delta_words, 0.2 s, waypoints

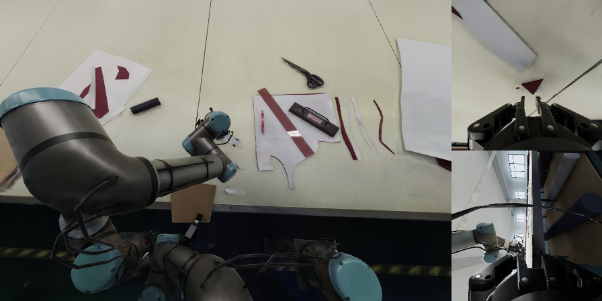R -118 789 33, 42 0 91, 1 100 0, 32. L -98 766 504, -24 79 57, -92 0 -39, 29. Camera 794, -1 92 39, 100 1 0

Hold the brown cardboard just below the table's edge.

R right 0 tipaway 0 close 32 L right 2 down 5 near 3 tipaway 0 close 1
